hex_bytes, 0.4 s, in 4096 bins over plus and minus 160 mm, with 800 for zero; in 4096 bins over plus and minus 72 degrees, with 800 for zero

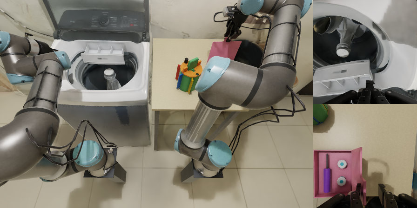R 409 551 778, -1 99 12, -6 -12 99, 36. L -496 594 673, 18 74 64, -96 0 28, 0. Camera 1611, 1 85 52, 100 -2 0

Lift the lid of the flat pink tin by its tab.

8037F77FB80280780096F800800800800800800FFF
